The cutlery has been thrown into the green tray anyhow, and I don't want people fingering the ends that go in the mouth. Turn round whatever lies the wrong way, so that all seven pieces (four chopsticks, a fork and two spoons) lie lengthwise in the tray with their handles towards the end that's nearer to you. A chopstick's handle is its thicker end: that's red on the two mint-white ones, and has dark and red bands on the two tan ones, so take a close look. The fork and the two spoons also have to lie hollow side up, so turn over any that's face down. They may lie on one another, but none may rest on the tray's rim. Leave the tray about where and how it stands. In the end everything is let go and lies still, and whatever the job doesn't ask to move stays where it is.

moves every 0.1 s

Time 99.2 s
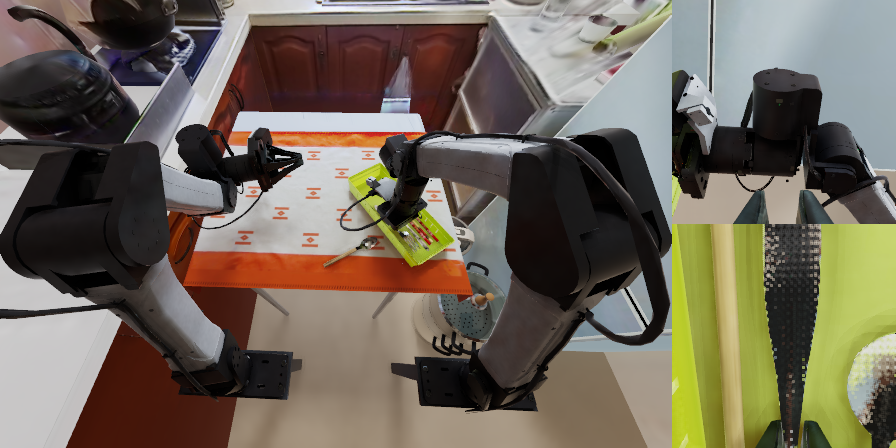C561 R537634323501600499583500556008 L481590343598500520498400510013

L503485490510504501500
L503488490509504502500
L503490491508504502500
L503491491508504502500
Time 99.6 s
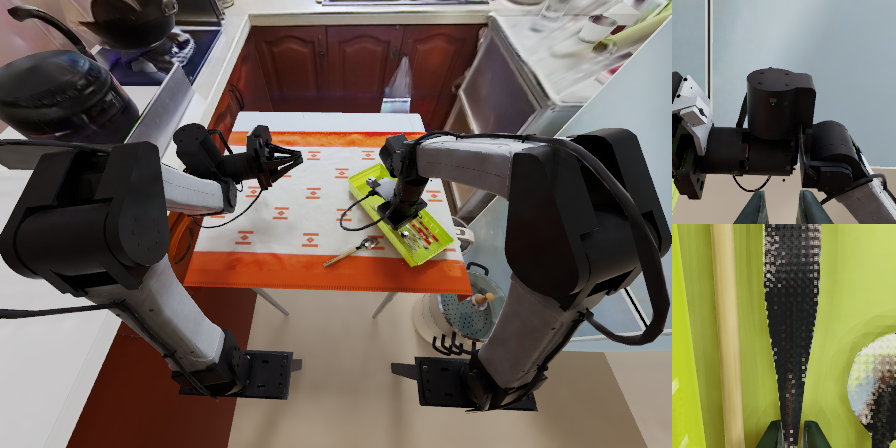C561 R537634323501600499583500556008 L481589343598500520498400508013

L503491491508504502500
L503490491508504502500
L503489491509504502500
L503488490509504502500
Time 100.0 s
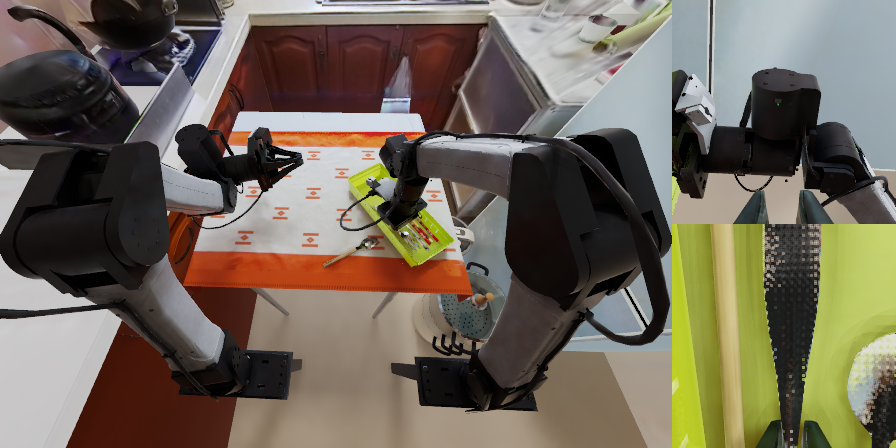C561 R537634323501600499583500556008 L481590343598500520498401510013

L503487490510504502500
L503486490510504502500
L503485491511504502500
L503484491511504501500
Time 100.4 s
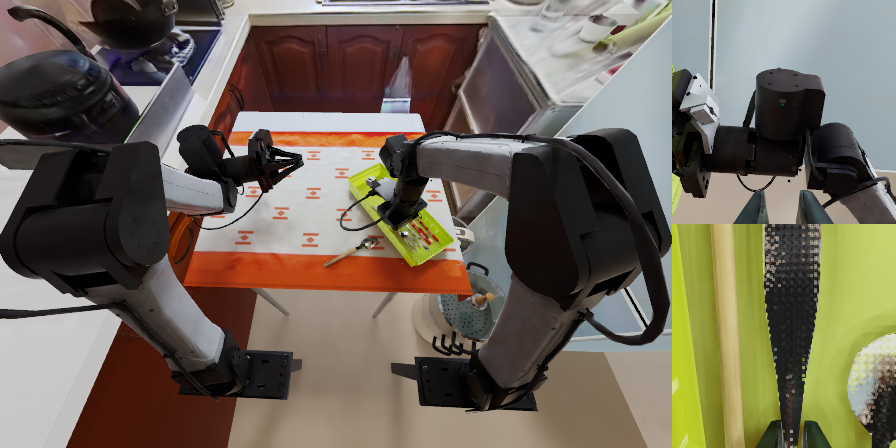C561 R537634323501600499583500556008 L481591343598500520498401511013

L503483491511504501500
L503483491511504501500
L503483490511504501500
L503485490510504501500
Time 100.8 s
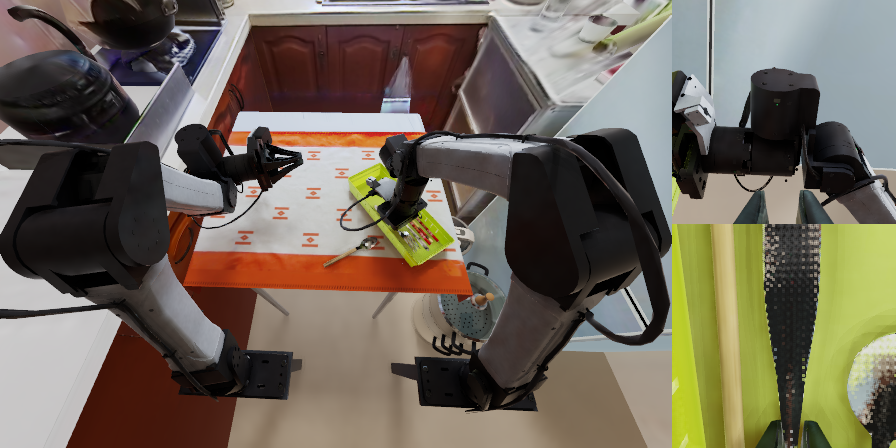C561 R537634323501600499583500556008 L481589343598500520498400509013

L503488490509504502500
L503490491508504502500
L503491491508504502500
L503491491508504502500
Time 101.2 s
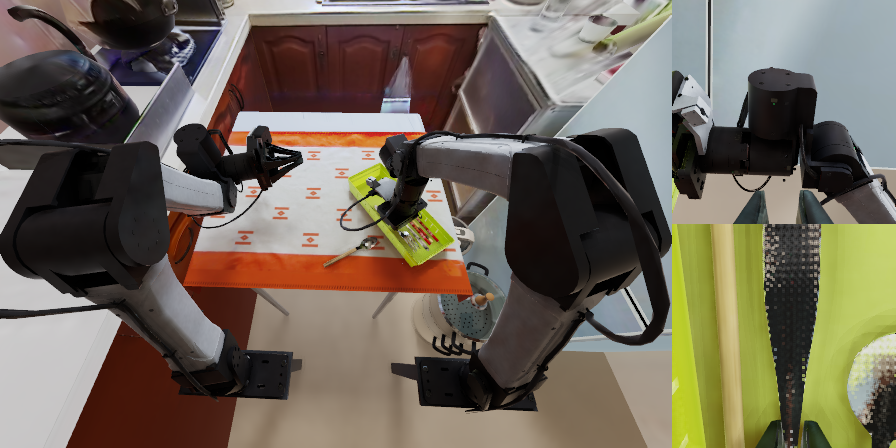C561 R537634323501600499583500556008 L481589343598500520498400509013

L503490491509504502500
L503489491509504502500
L503488491509504502500
L503487490510504502500
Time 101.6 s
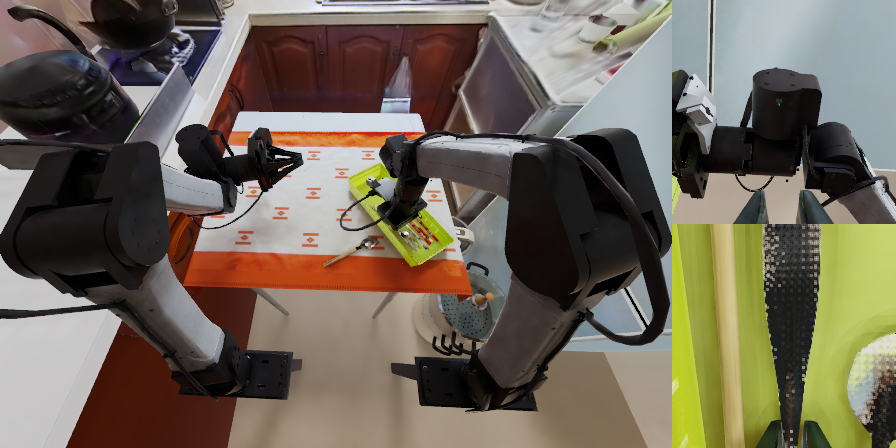C561 R537634323501600499583500556008 L481590343598500520498401510013

L503486491510504502500
L503485491510504502500
L503484491511504501500
L503483491511504501500
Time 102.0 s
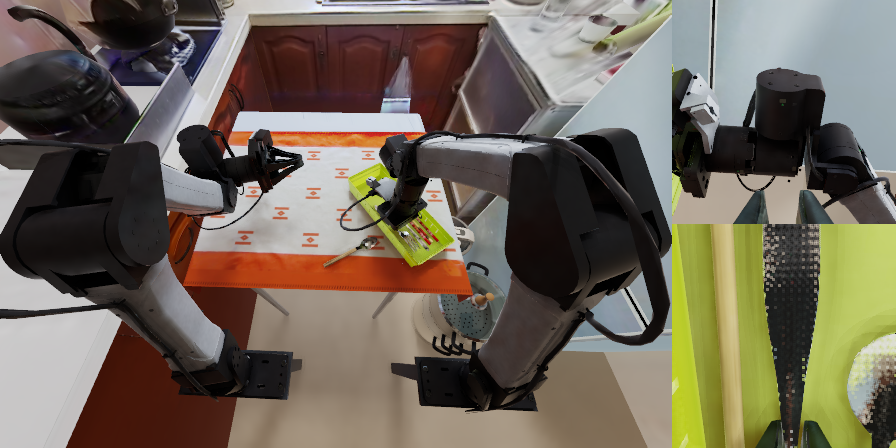C561 R537634323501600499583500556008 L481591343598500520498401511013

R500492500 L503482491511504502533
R500484500 L503483491511504501533
R500461499 L503485490510504501517
R501442497 L503485491510504502500
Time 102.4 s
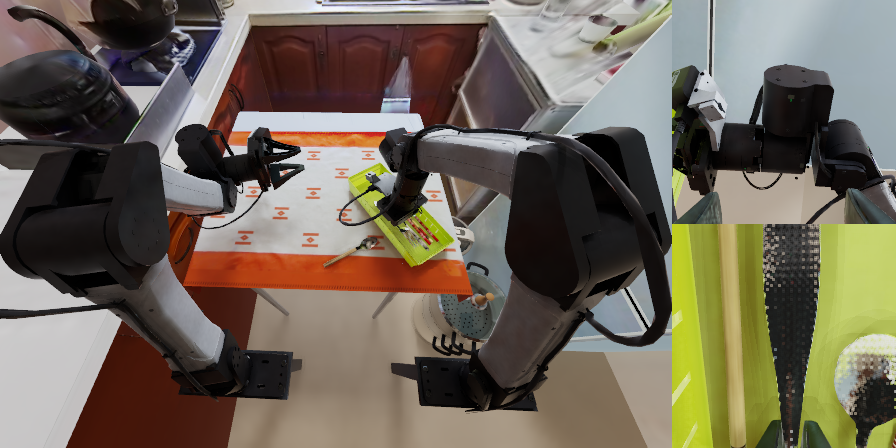C561 R537629325500600500583500556008 L481590343598500520498400510045

R497426494505494507493 L503486490510504502500
R494418491510489513493 L503488489509504502500
R488419486519478522493 L508488476509504502500
R480422489527470529493 L513488463509504502500
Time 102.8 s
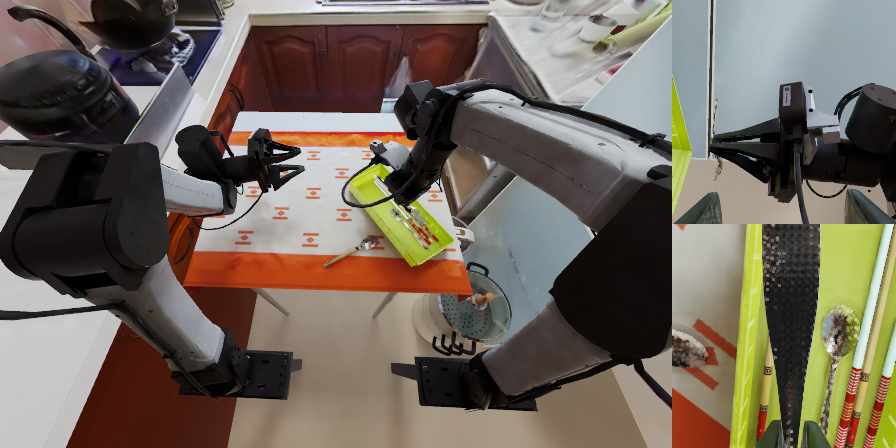C561 R534605325487598514576501565008 L481591341598500520498401511045

R475435492536462530493 L519486448510504502500
R469446496542457530493 L523483443512503502500
R464465502550453527493 L524484454512503501500
R461474507557452525493 L522486468512502501500
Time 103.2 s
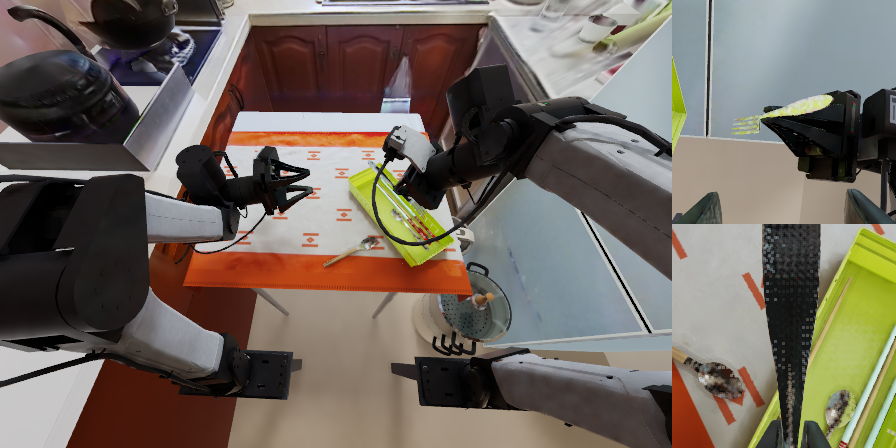C561 R529592321452580536548489587008 L487590326599501517499401511045

R461479509565451521493 L521487482511501501500
R461473511572452519493 L522486486511501501500
R462466511580453516493 L524485487511501501500
R464462508585455513493 L524487488511501501500
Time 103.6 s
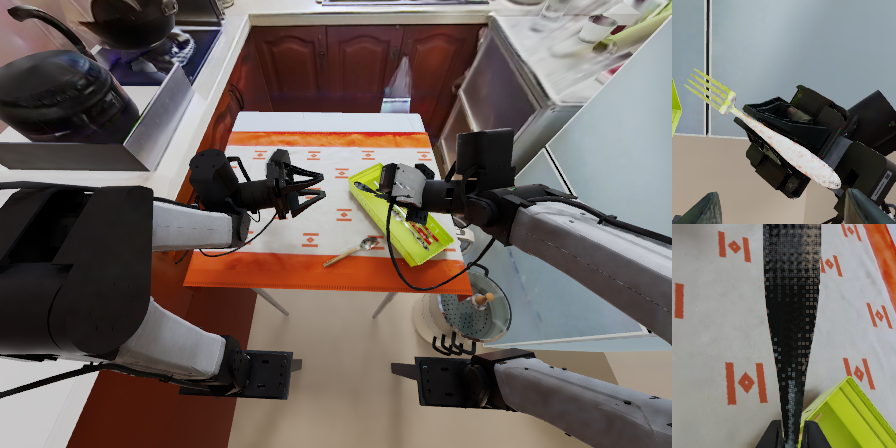C561 R521595322426551544519453586008 L493589323599501517499400510045

R466461505587457509493 L524489488510501501500
R469467500588460507493 L523488488510500500500
R476470495576467505493 L523487487509500500500
R483472490565474503493 L523487487510500500500
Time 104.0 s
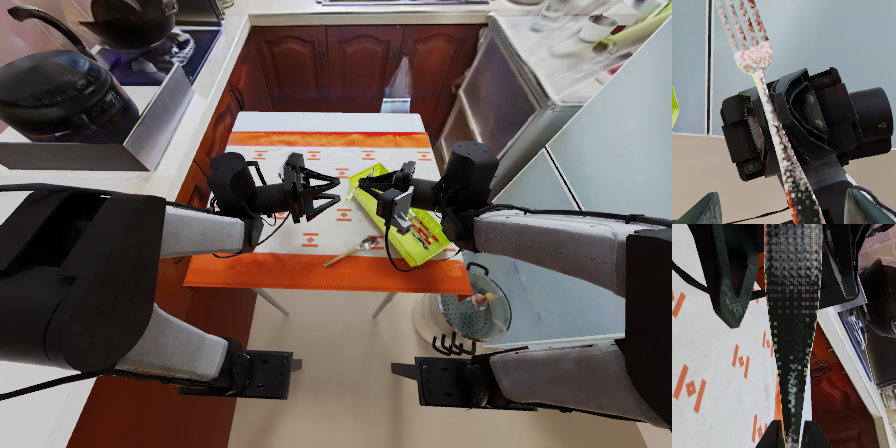C561 R511591326407513535500406535008 L502590321599502516501401510045

R490474487547483503493 L522485488510500499500
R495479487530490502493 L521485489510500499500
R498486490517494501493 L516486490510500499500
R499495492509496500493 L511484491510500499500
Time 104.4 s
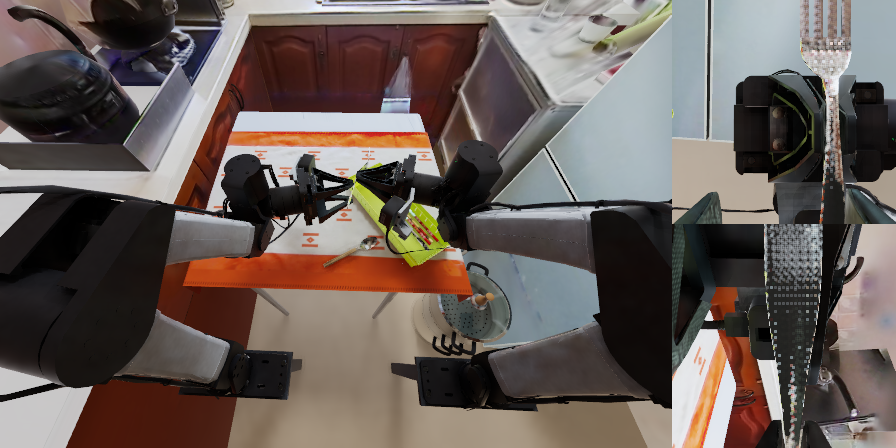C561 R510586326404503529499400507008 L507590320598503518501400510045

R498497492506496500493 L508485490510501499500
R498498491505496501493 L507485489510502499500
R498497492504497501493 L505486489509503499500
R498498493503497501493 L503487489509503499500
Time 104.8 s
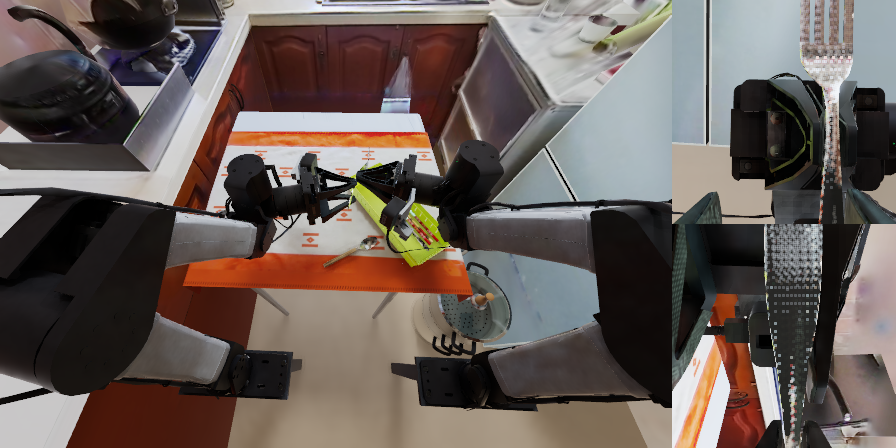C561 R510585325404502528499400505008 L509590320598503519501400509045

R498499493503497501493 L502488490509503499500
R498499493503498501493 L502488490509503499500
R498499493503498501493 L502488490509503499500
R498499493502498501493 L502488489508503499500
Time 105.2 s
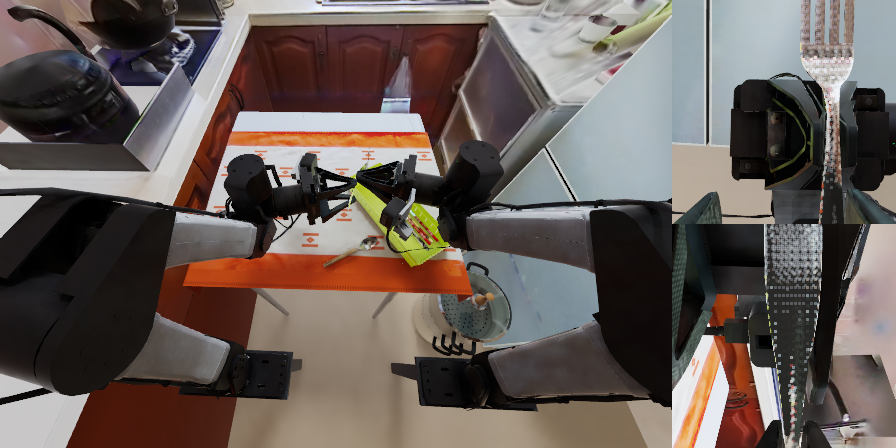C561 R510585325404502528499400504008 L509590320598503519501400508045

R498499493502498501493 L502488489508503499500
R498500494 L502488490508503499500
R498500494 L502489491507503499500
R499501494 L502489492507502499500
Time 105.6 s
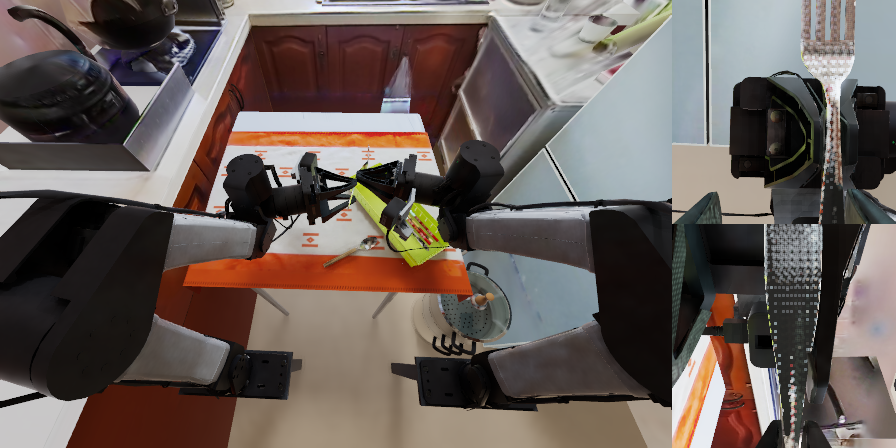C561 R510585325404501528499400503008 L509589320598503519501400507045

R499501494 L502490492507502499500
R499501494 L502490492507502499500
R498501494 L502490492507503499500
R499501494 L502490492507503499500
R499501495 L502490492507503499500
R499501495 L502490492507502499500
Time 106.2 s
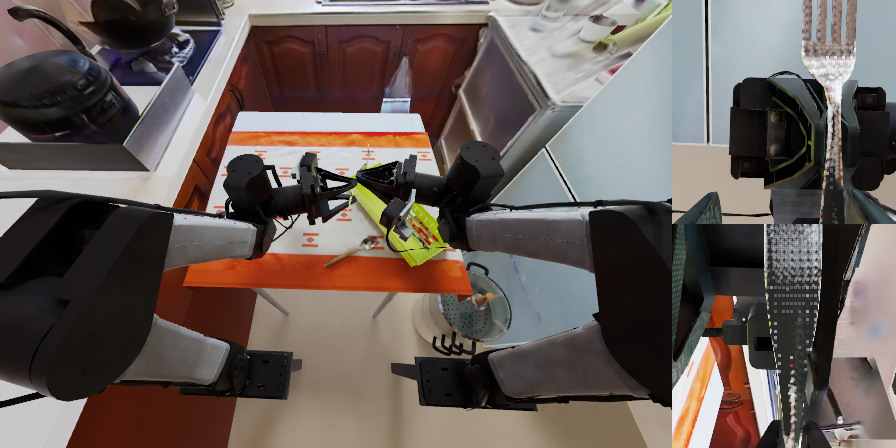C561 R510585325404501527500400502008 L509589320598503518501400507045

R499501495 L501490492507502499500
R499502495 L501490493506502499500
R499502496 L501491494506502499500
R499502496 L501491495506502499500
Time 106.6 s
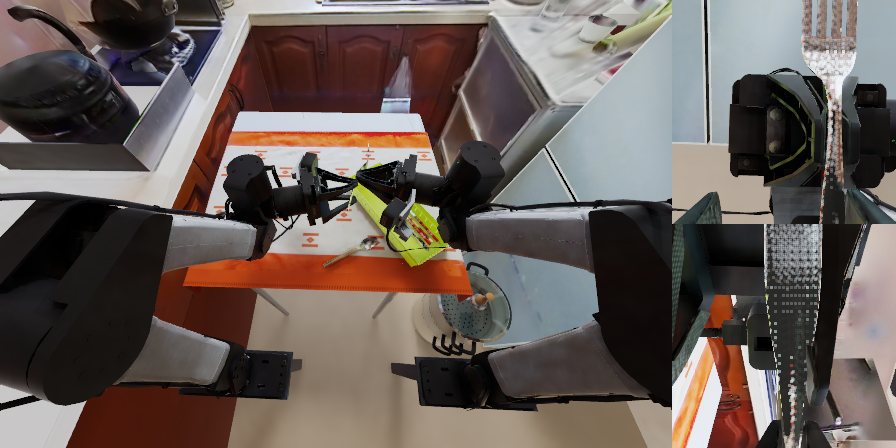C561 R510585325404501527500400501008 L509589319598502518501400506045

R499502496 L501491495506502499500
R499502496 L501491495506502499500
R499502496 L501491495506502499500
R499502496 L499488495506502499500
R499502496 L498486495505502499500
R499502497 L498488496504501499500
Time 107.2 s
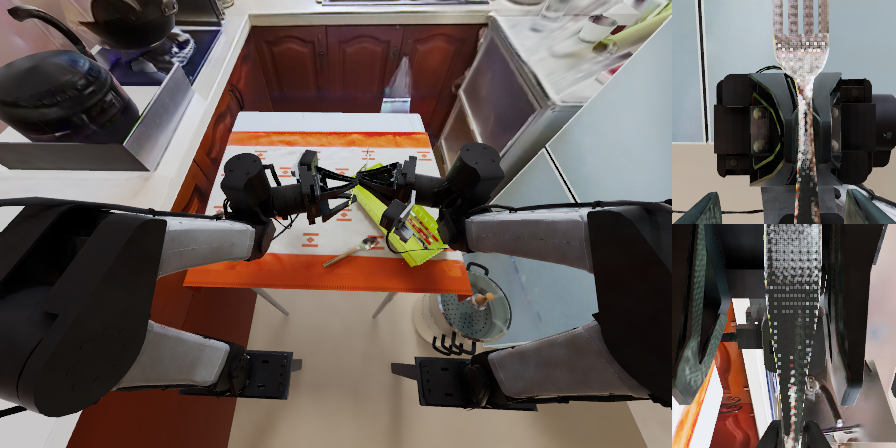C561 R509585324404501527500400502008 L509586318598501517501400503045

L498493498
L499497499
L499498499
L499498499
L499498499
L499498499
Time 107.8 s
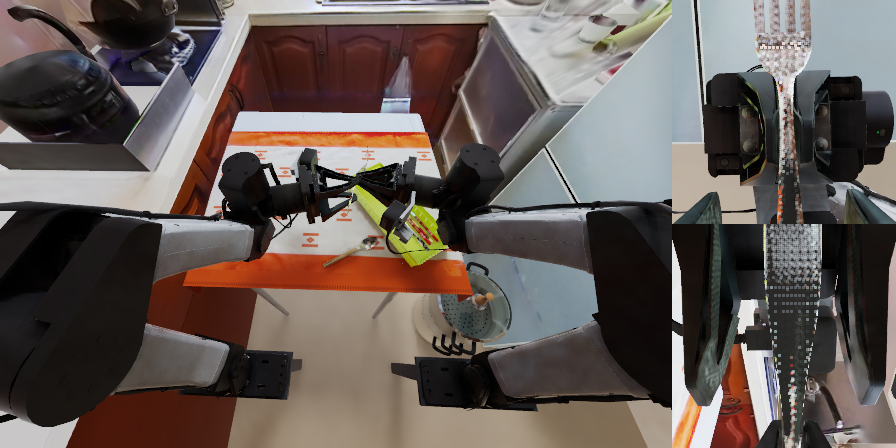C561 R509585324404500526500400502008 L509586318599501517501400502045

L500498499
L500498499
hold
hold
L500499500500500500460
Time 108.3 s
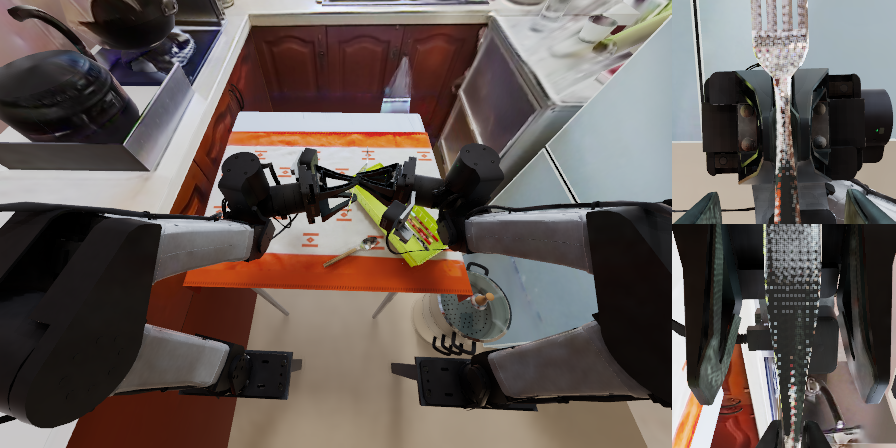C561 R509585324404500526500400502008 L509585318599501517500400502034

L499499500500500500460
L500499500500500500478
L500500500500500500491
L500500500500500500491
L500500500500500500491
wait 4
R500499500500500500521
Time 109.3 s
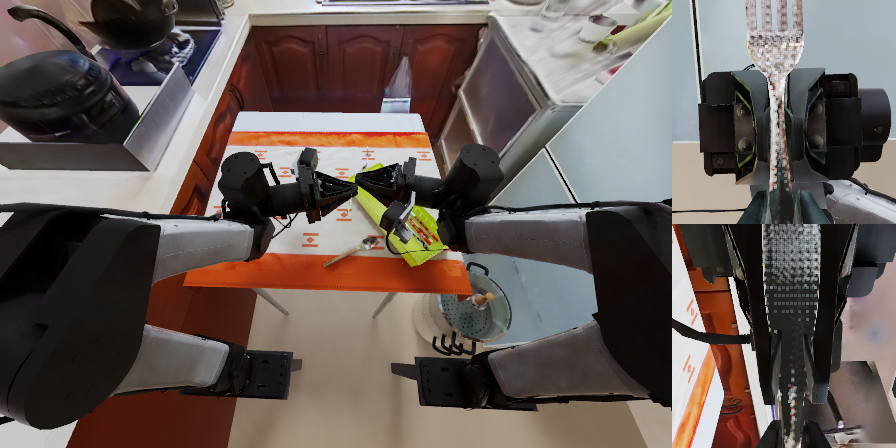C561 R509585323404501526500400502010 L509585318599501516500400501011

R500499500500500500521
R500500500500500500516
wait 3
R501500500
hold
R517500497498501500500
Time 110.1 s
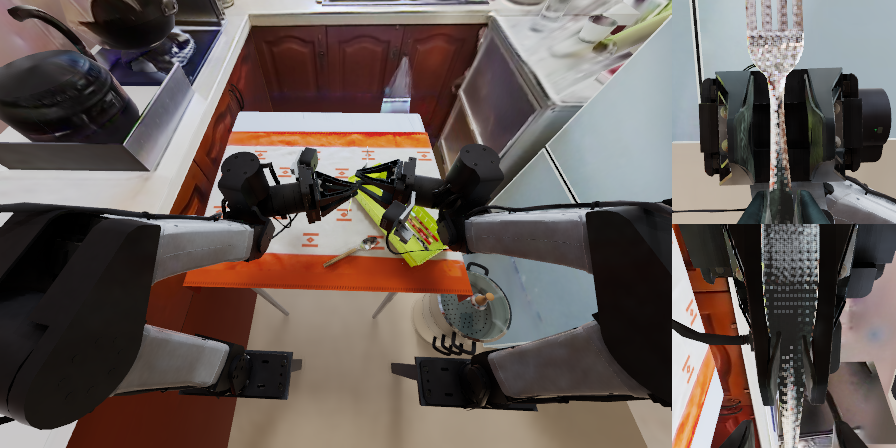C561 R509585323403501526500400502027 L509585318599501516500400501011

R532500494496503500500
R553499494483512501500
R565495494471521502500
R568494496456532503500 L496500501
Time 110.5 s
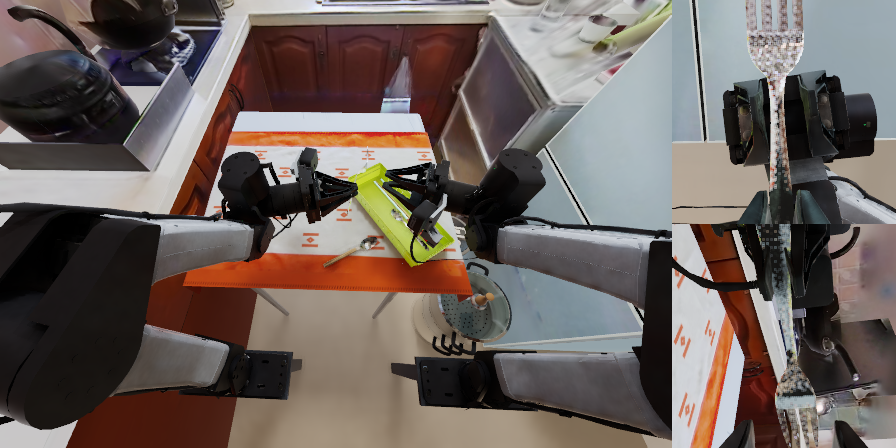C561 R526583322408504540503401516027 L509585318599501516500400501011

R567502499443539504500 L492500502499500500491
R568514502432545505500 L492505504491496502490
R572522505426549505500 L493509505483492504491
R578526502423554504500 L512518503470485513491
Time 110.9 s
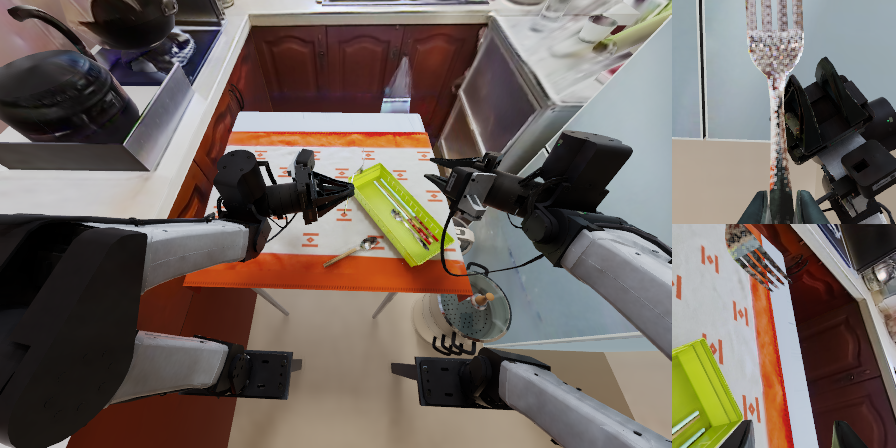C561 R543579325426522563518416551027 L507585317598502517501400506011

R581526494421556503500 L528527503460479521491
R582526487422557500500 L541537502456476536491
R581531481422556499500 L539547504456473548491
R576534473425552496500 L531558505462472562491
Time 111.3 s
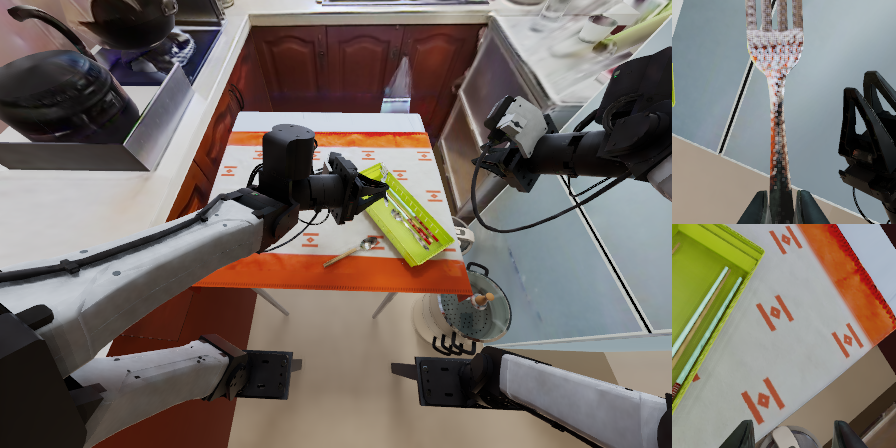C561 R570580331465570562559465573027 L525585317589536527524412540011

R571530467428549494500 L523568501467474573491
R555522464442538493500 L516576496478480583491
R541514462455528494500 L507575492487485590491
R522509460469517496500 L495569489499493589491
